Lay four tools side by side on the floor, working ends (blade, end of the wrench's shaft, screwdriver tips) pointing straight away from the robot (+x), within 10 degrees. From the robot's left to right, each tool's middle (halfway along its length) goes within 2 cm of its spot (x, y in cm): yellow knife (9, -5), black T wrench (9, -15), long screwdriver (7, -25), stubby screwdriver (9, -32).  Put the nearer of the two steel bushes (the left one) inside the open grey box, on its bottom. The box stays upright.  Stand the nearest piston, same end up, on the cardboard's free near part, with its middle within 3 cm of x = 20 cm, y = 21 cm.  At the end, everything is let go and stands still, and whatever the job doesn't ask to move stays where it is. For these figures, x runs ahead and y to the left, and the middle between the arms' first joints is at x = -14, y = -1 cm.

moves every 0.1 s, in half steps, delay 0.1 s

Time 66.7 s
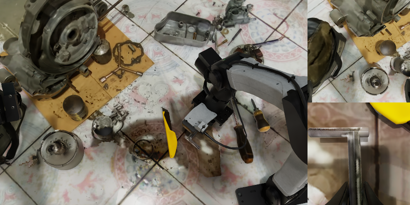C570 R533712307477591467425504566015 L420639300492588547598500517098

R495498495503492505490
R495496496503494505490
R495496496503494505490
R495494496503494505490
R495496496503494505490
R495496496503494505490
R495496496503494505490
R495494496503494505490
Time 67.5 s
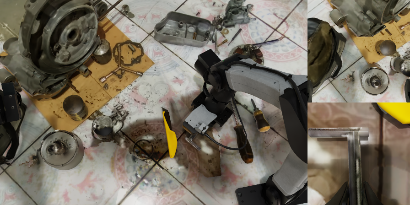C570 R533713307477591466423504564015 L420639300492588547598500517098

R495494496503496505522
R495492496503496505522
R494490498501496504517
R496488501
R497476503
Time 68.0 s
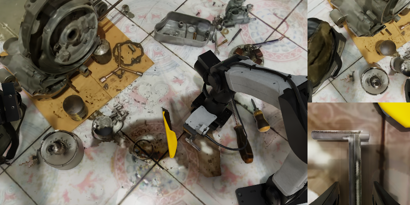C570 R533713307477591466422503562036 L420639300492588547598500517098

R497462503
R495438505504510501500
R489416516510518503500
R485424525516548501500
R485446525518576497500
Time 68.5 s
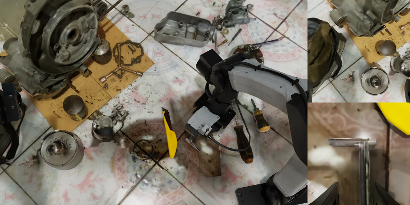C570 R533706305476591467425504566036 L420639300492588547598500517098

R492468514511606491500
R502484501501626484500
R508488502495638480500
R510490507496646478500
R514492510494650477500
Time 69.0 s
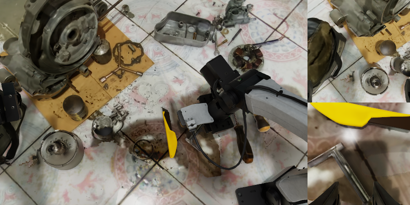C570 R531703306469595493481501598036 L420639300492588547598500517098

R515492513494654477500
R516490517493656479500
R517490519497656482500
R517486521496656484500
R512484522496656486500
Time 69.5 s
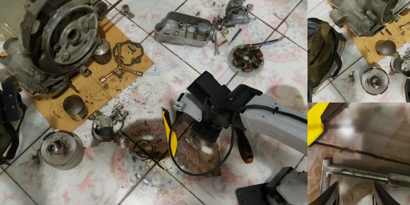C570 R532705304486599505562505578036 L420639300492588547598500517098

R504482528497656489500
R500480531498654491500
R498480529497652495500
R495480526497652497500
R495486524498644501500
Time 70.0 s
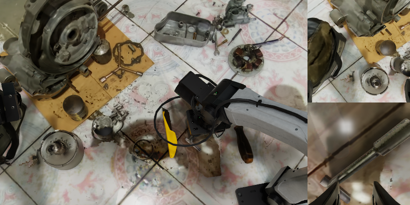C570 R533705305500600502600500501036 L420639300492588547598500517098

R493494523497638503500
R495514519499610504500
R496532520499586504500
R499538518501556502500
R510542507501536498500
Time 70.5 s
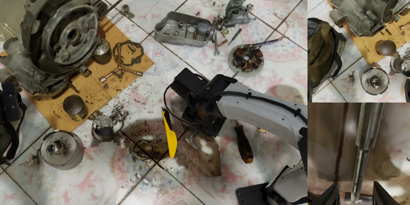C570 R531709306498600499583501445036 L420639300492588547598500517098

R513530506499522496500
R513516506501516496500
R510506509503512497500
R512502510503510497500
R509500511503510497500
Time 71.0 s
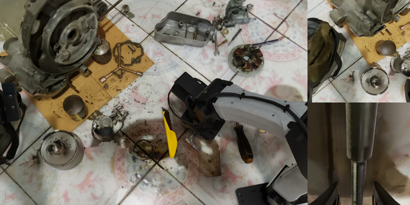C570 R532714305499600498580500441036 L420639300492588547598500517098

R509500511503510497500
R509500511503510497500
R509500511503510497500
R509500511503508497500
R508500508503506497500
R506498508
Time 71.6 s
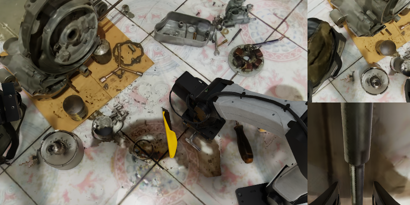C570 R532714306499600498578500438036 L420639300492588547598500517098

R503498505
R503498505
R501498502
hold
hold
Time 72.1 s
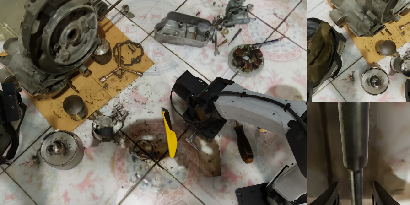C570 R533714307500600499577499437036 L420639300492588547598500517098

hold
R498498499500498500464
R498498499500498500464
R498498501499498502487
R498498501499498502487
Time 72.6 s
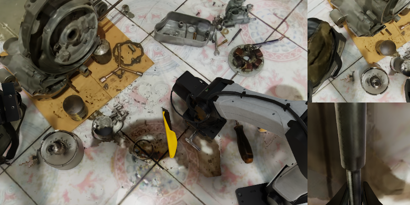C570 R533714307501600499577499437014 L420639300492588547598500517098

R498498501499500502487
R498482501
R498466501
R493440504501488502490
R485414510506478508490
R480424513509444513490
R480446513508414515490
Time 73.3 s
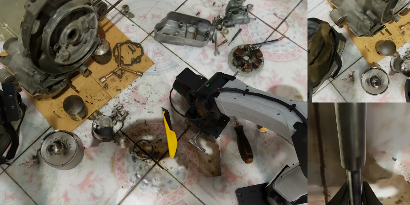C570 R534706306503600496583495444015 L420639300492588547598500517098

R484472504506386510490
R488484499504372507490
R488506499504386507490
R492530498504406507490
R496544493501436504490
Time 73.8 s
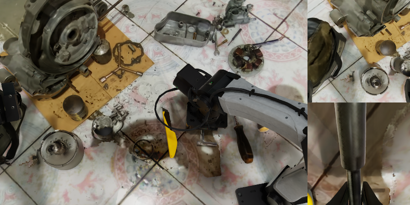C570 R533706307500600498600500499015 L420639300492588547598500517098

R504550485498460499490
R502538486497478497490
R504526487497488497490
R499514489498492499490
R499508489500494500490
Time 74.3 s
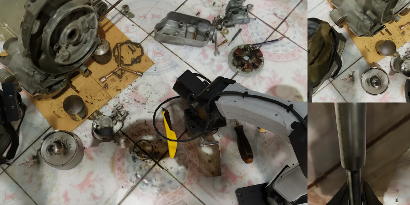C570 R533713307500600499598500519015 L420639300492588547598500517098

R499508489
R499506489
R499506489
R499506489
R500504492
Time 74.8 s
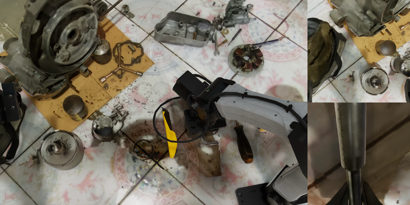C570 R533713306500600499598500519015 L420639300492588547598500517098

hold
hold
hold
R499498498499498502516
R499498498499498502516
R499496498499500502513
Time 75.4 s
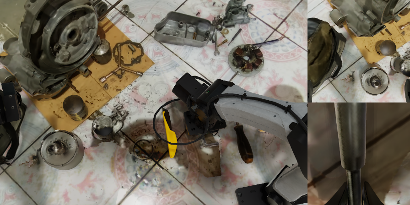C570 R533714306501600499598500521028 L420639300492588547598500517098

R498494499
R498480499
R498464499
R495418503
R487374509504500507500
R484338512509482513500
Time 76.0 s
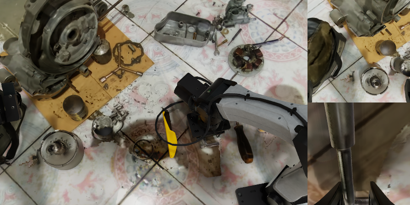C570 R536706303505600494598496521029 L420639300492588547598500517098

R492328506509466513500
R507352490507444512500
R516378482507430512500
R514424481506438510500
R505458491506452510500
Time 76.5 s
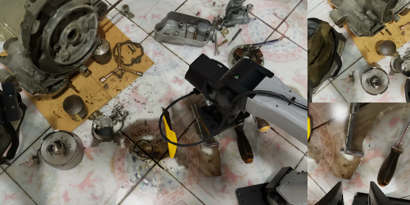C570 R539681300503600496589499546029 L420639300492588547598500517098

R499478498504470507500
R498484499501484504500
R498486499501492502500
R498486499
R498486499
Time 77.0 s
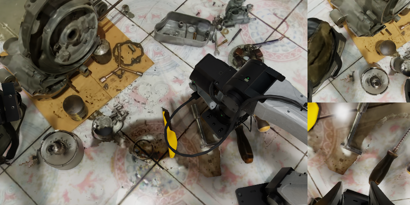C570 R540679299501600498580500560029 L420639300492588547598500517098

R498486499
R498486501
R495486503
R495488503
R498494501
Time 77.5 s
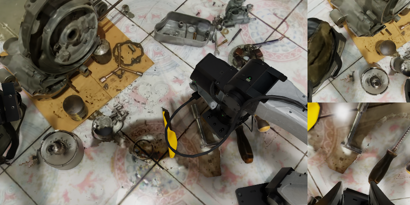C570 R540678299501600499579500561029 L420639300492588547598500517098

hold
hold
hold
hold
hold
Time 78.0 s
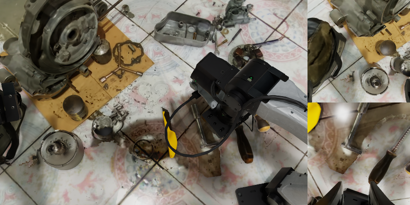C570 R540677299500600499579501561029 L420639300492588547598500517098

hold
hold
hold
hold
hold
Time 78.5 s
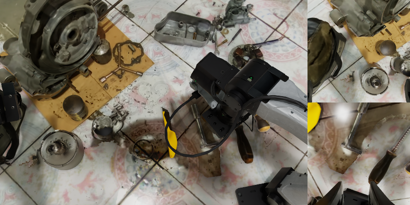C570 R540677299500600499579501561029 L420639300492588547598500517098

hold
hold
hold
hold
hold
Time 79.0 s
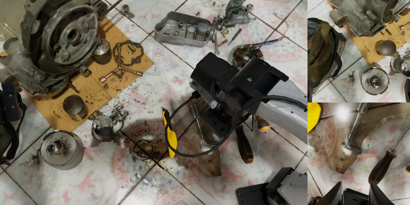C570 R540677299500600499579501561029 L420639300492588547598500517098

done
